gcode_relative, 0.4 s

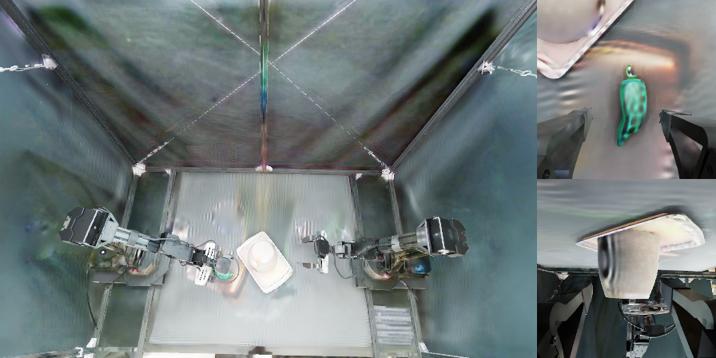R 22 -146 103, 3 88 -48, -100 2 -3, 68. L -37 166 55, -6 -38 -92, -98 19 -1, 68. Camera -231 -12 1238, 45 -1 -89, 2 -100 2

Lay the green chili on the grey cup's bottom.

T1 G91 G1 X-1.0 Y0.3 Z0.4 A0.1 B-0.1 C0.3 S67.6
T2 G91 G1 X-4.0 Y6.2 Z-4.4 A2.8 B0.3 C-1.0 S67.6
